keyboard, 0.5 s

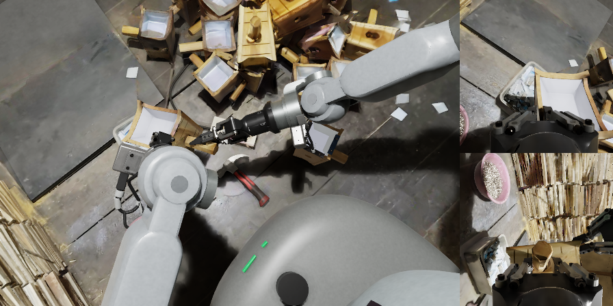R -75 762 201, -92 32 -23, -31 -95 -8, 28. L -169 732 182, -31 88 37, 31 -28 91, 9. Camera 1012, 0 97 23, 100 0 0

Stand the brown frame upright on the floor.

R> a41 r1 s11 k2 e6 j17 x28 L> a27 r27 w1 k2 e6 j17 x9
